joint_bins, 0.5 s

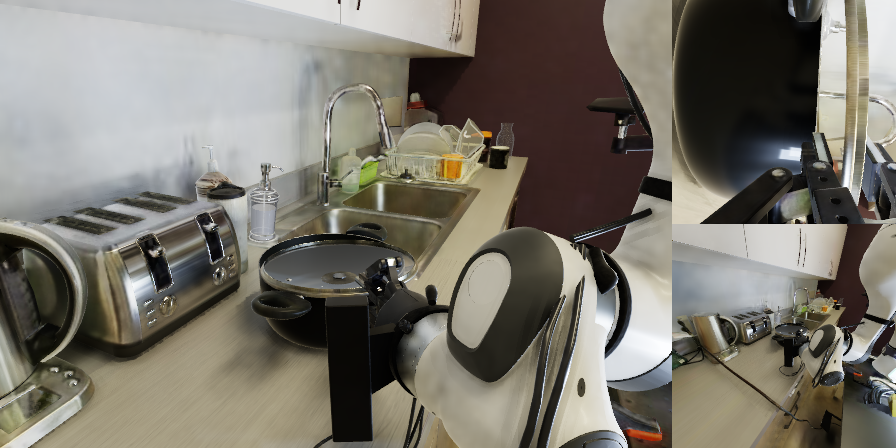R joints 58 28 -11 -130 -79 98 -113, 495 157 123, 66 -74 -13, 9 -10 99, 18. Camera 327 646 396, 38 -87 -33, -92 -40 0

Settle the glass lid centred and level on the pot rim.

129 96 125 116 125 126 108 0
